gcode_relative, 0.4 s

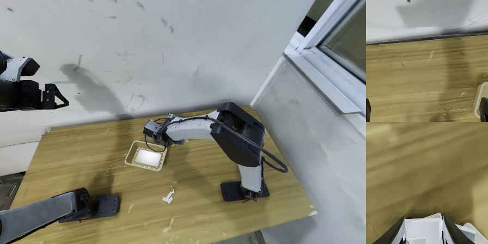R 287 -44 18, 51 -27 -81, -30 -95 13, 34. L 268 353 315, 47 -1 -88, 0 -100 1, 98. Camera -24 -11 623, 54 -10 -84, -10 -99 5

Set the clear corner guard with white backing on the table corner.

T1 G91 G1 X0.4 Y1.0 Z39.1 A0.3 B0.0 C0.0 S28.8
